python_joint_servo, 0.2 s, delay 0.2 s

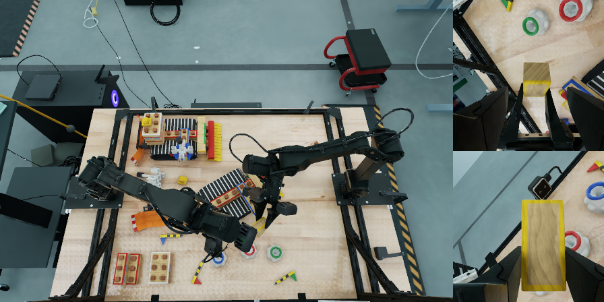R joints 0 95 65 -34 -55 -21, -143 -100 167, -83 23 -51, 52 65 -56, 31. L joints -24 113 107 -47 -13 101, -173 -33 224, -2 -64 -77, 51 66 -55, 49. Camera -304 19 1016, 43 -1 -90, -1 -100 0
right.servo_j([0.002, 1.663, 1.129, -0.587, -0.957, -0.362])
right.gripper.move(0.031)
left.servo_j([-0.413, 1.976, 1.874, -0.812, -0.226, 1.769])
left.gripper.move(0.049)

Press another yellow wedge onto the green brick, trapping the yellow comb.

right.servo_j([0.014, 1.665, 1.123, -0.569, -0.955, -0.340])
right.gripper.move(0.000)
left.servo_j([-0.413, 1.976, 1.874, -0.812, -0.226, 1.770])
left.gripper.move(0.050)
